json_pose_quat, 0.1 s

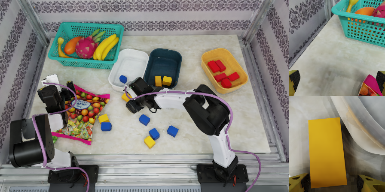R 332 58 15, 37 40 -84, 74 -67 1, 54. L 368 409 108, 88 32 -36, 32 -95 -4, 93. Camera -167 2 953, 49 1 -87, 0 -100 -1
{"right": {"position": [0.332, 0.058, 0.015], "rotation": [0.112, -0.877, -0.388, -0.260], "gripper": 0.054}, "left": {"position": [0.368, 0.409, 0.108], "rotation": [0.109, -0.816, -0.124, -0.554], "gripper": 0.093}}

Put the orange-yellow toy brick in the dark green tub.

{"right": {"position": [0.337, 0.068, 0.021], "rotation": [0.120, -0.873, -0.387, -0.273], "gripper": 0.055}}
